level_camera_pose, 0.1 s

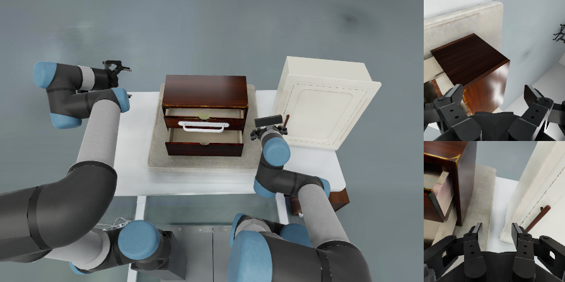R 226 823 567, 10 66 75, 97 -22 6, 42. L -306 687 680, 59 63 51, 2 -64 77, 85. Camera 1050, 1 85 53, 100 -1 0
R556706392510566575597478506042 L423672420559563551502436577085

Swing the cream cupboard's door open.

R569709394510568573599496490042
